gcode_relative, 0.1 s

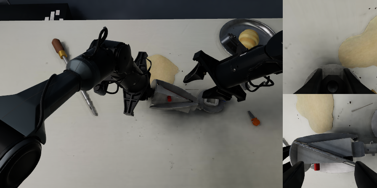R 381 -124 122, 16 56 -81, -36 -74 -58, 61. L 396 10 68, 16 -32 -93, 94 -24 24, 26. Camera 66 22 640, 49 -1 -87, -1 -100 0

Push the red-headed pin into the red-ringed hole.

T1 G91 G1 X0.0 Y-6.6 Z-2.8 A-4.4 B-0.4 C-0.3 S62.0
T2 G91 G1 X-0.3 Y1.2 Z-5.8 A-0.1 B-0.2 C0.3 S0.2
